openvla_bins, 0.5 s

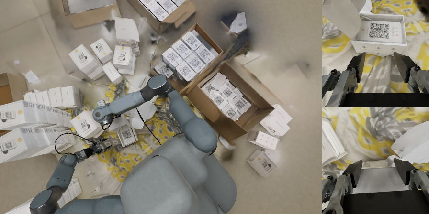R -325 63 1197, -2 8 100, 92 -39 5, 60. L -384 265 1250, 67 -28 68, 48 87 -11, 50. Camera 1424, 0 -13 -99

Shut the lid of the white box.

146 170 115 128 128 128 151 128 128 128 128 128 128 127
